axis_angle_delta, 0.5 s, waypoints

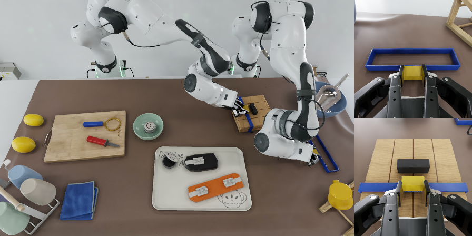R 411 294 66, -10 78 -62, 99 13 -1, 34. L 617 571 17, -11 86 -50, 99 12 0, 34. Camera 1044 -44 891, -58 3 -81, 3 100 1

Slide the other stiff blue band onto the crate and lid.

right position: 0.1 0.3 -0.4; rotation: 0.79 0.34 0.51 0.5; gripper: 0.0
left position: -0.6 -0.8 3.5; rotation: -0.99 -0.07 -0.08 6.5; gripper: 0.0
